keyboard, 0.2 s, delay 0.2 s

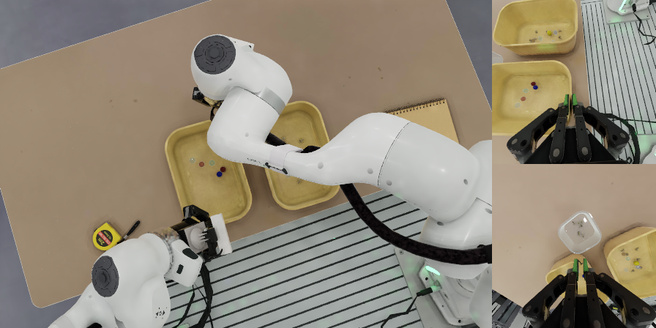R -52 1138 282, 0 100 -1, 99 0 -14, 9. L -72 1188 16, 52 81 27, 30 12 -95, 5. Camera 1251, 0 99 13, 100 0 0

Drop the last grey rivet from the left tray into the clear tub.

R> d3 f21 w19 q13 x9 L> x5
